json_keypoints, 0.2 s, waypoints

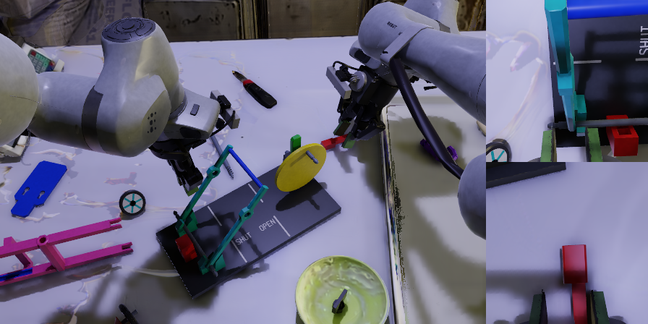R 718 -66 24, -24 45 -86, 90 43 -3, 34. L 505 226 137, 3 -4 -100, -80 -60 1, 23. Camera -8 13 846, 62 13 -78, 9 -99 -9
{"right": {"points": [747.3, -120.2, 126.7, 694.1, -77.5, 24.3, 742.8, -54.3, 22.9]}, "left": {"points": [501.8, 231.5, 256.5, 487.4, 213.4, 136.7, 522.2, 239.2, 136.5]}}

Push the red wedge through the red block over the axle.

{"right": {"points": [752.8, -119.4, 122.3, 701.1, -76.7, 19.2, 749.8, -53.2, 18.7]}, "left": {"points": [501.9, 231.1, 256.5, 487.6, 213.4, 136.8, 522.0, 238.8, 136.6]}}
